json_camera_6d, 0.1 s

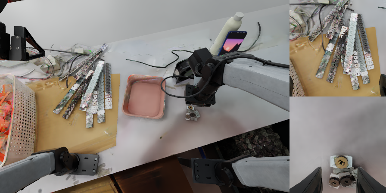R 198 27 538, 1 42 91, 99 13 -8, 40. L -309 -112 320, 4 -7 100, 100 5 -3, 98. Camera 554, -2 -39 -92
{"right": {"position": [0.198, 0.027, 0.538], "rotation": [0.154, -0.898, 0.413, 0.988, 0.134, -0.076], "gripper": 0.040}, "left": {"position": [-0.309, -0.112, 0.320], "rotation": [0.043, -0.996, -0.075, 0.998, 0.045, -0.035], "gripper": 0.098}}

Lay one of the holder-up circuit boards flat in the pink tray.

{"right": {"position": [0.200, 0.037, 0.548], "rotation": [0.137, -0.892, 0.430, 0.991, 0.117, -0.072], "gripper": 0.040}, "left": {"position": [-0.309, -0.112, 0.320], "rotation": [0.043, -0.996, -0.075, 0.998, 0.045, -0.035], "gripper": 0.098}}
